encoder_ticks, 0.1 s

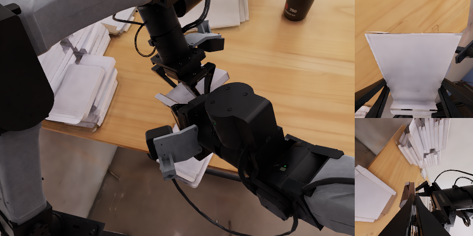R joints 57 93 48 18 1 -76, 253 81 151, 49 75 -44, 43 23 87, 6. L joints -26 123 109 -81 25 10, 326 74 115, -26 -34 -90, -51 -75 43, 86. Camera 40 -10 558, 43 19 -88, 23 -97 -10
2698,3101,2595,2257,2057,1181,6,1750,3451,3286,1128,2328,2161,86

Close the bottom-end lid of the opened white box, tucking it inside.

2694,3055,2573,2234,2049,1270,32,1750,3451,3286,1128,2328,2161,84
